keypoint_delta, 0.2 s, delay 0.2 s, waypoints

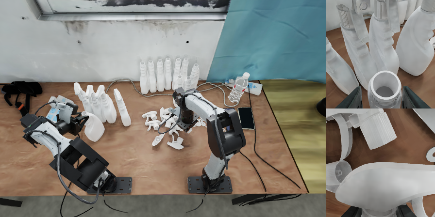R 131 820 412, 12 99 -9, 73 -3 69, 30. L -358 692 409, 40 48 78, 90 -1 -44, 38. Camera 899, 1 84 55, 100 -1 0

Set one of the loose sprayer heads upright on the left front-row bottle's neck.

R476443478483501544438504504 L488510473508498497492499504
